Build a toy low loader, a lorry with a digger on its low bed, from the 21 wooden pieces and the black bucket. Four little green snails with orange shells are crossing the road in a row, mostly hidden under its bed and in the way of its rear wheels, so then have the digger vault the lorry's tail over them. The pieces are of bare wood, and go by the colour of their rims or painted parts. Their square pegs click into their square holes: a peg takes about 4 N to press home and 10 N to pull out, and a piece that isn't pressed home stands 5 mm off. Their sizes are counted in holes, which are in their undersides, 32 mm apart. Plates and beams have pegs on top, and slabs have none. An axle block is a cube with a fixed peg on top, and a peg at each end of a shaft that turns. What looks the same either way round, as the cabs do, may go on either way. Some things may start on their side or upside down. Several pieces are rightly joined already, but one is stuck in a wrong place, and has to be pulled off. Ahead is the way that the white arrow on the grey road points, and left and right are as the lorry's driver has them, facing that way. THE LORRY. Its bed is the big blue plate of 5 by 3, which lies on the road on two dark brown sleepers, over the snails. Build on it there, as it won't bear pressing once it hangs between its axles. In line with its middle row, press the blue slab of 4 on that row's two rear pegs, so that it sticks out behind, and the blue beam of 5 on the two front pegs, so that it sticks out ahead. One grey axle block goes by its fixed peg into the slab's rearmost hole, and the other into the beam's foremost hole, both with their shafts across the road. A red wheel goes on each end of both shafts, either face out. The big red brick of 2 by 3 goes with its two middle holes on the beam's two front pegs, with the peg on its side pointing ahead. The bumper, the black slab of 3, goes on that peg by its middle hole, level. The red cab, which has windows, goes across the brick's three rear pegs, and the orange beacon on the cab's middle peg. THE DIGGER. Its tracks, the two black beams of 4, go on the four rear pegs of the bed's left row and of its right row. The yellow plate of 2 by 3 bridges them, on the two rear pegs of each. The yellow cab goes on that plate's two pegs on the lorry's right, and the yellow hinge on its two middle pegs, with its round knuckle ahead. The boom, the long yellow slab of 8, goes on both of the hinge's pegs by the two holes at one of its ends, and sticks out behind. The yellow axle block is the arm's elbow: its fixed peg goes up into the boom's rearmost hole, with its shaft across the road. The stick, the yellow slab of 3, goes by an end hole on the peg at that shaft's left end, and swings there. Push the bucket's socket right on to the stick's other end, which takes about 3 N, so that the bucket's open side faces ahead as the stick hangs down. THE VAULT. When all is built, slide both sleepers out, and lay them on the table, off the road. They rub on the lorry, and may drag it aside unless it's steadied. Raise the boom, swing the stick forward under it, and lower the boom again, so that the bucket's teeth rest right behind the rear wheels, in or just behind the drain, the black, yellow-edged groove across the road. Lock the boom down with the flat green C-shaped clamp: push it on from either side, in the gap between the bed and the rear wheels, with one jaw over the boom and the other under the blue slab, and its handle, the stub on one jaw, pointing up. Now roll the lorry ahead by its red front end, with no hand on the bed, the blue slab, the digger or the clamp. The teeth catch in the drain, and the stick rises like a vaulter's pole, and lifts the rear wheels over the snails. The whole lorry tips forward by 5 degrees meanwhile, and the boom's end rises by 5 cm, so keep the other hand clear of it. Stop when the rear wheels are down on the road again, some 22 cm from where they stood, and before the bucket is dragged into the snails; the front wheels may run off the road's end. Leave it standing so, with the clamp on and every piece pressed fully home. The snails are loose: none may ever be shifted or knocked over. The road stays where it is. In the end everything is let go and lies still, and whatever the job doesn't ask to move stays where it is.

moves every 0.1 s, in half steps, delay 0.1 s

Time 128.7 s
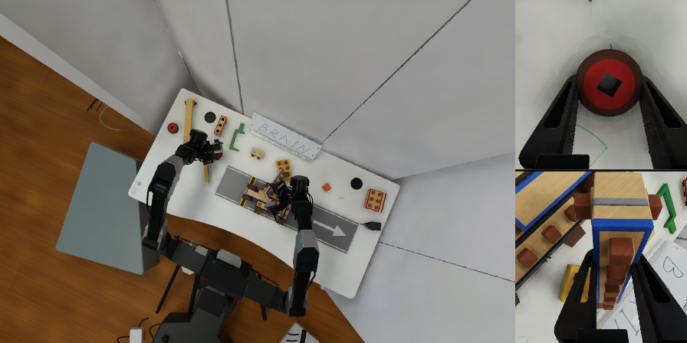C584 R513824264442574535463439570031 L449855308549587510520499402051

R498492500 L504478499
R498492502 L504460499
R498492502 L507444503
R498490502 L507454507
